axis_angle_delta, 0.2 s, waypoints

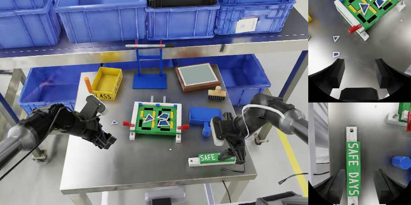R 197 -204 58, 9 32 -94, 100 -2 8, 47. L 258 147 98, 36 -40 -84, -76 -65 -2, 55. Camera -196 19 736, 67 -4 -75, -7 -100 -2

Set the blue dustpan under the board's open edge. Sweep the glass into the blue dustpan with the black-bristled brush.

right position: 2.5 -0.8 3.6; rotation: 0.43 -0.68 -0.59 7.4; gripper: 5.0
left position: 0.0 0.0 0.0; rotation: -0.33 0.36 0.87 0.1; gripper: 5.6
